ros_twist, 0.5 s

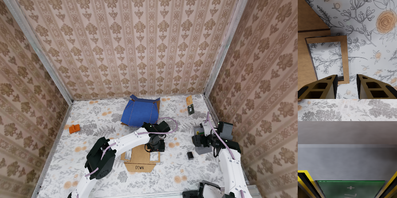R 269 -355 157, 62 12 -77, 17 -99 -1, 82. L 250 -105 65, 1 -21 -98, -16 -97 21, 26. Camera -89 -35 896, 67 -4 -74, -7 -100 -1

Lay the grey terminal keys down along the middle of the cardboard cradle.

right_twist: {linear: {x: 0.000, y: 0.000, z: 0.000}, angular: {x: 0.00, y: 0.00, z: 0.00}}
right_gripper: {position: 0.041}
left_twist: {linear: {x: 0.003, y: -0.012, z: -0.003}, angular: {x: 0.02, y: 0.04, z: 0.03}}
left_gripper: {position: 0.027}
